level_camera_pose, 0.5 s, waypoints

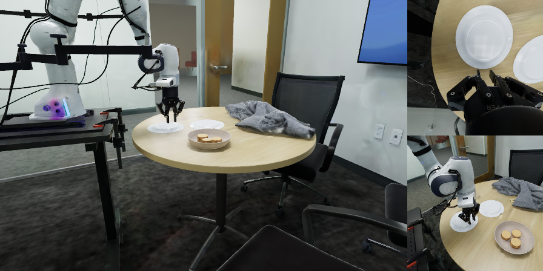R -157 351 1197, -1 100 0, 88 1 48, 34. Camera 415, 0 34 94, 100 0 0
R461588549499600500588501548034

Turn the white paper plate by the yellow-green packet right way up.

R464598549500600499587501549030
